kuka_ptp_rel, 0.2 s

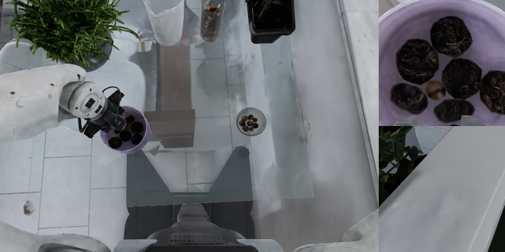R joints -13 -28 61 -45 10 37 80, 563 -500 409, 72 41 -56, 50 -87 1, 79. L joints 129 49 -103 -116 -31 0 -43, 333 239 135, -4 -8 -100, -83 56 -1, 25. Camera 157 12 855, 22 0 -97, 0 -100 0

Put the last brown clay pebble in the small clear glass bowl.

R: GRIP(79.6)
L: PTP_REL {A1 0.16, A2 -1.34, A3 0.04, A4 -0.88, A5 -4.74, A6 6.44, A7 1.85}
L: GRIP(24.4)
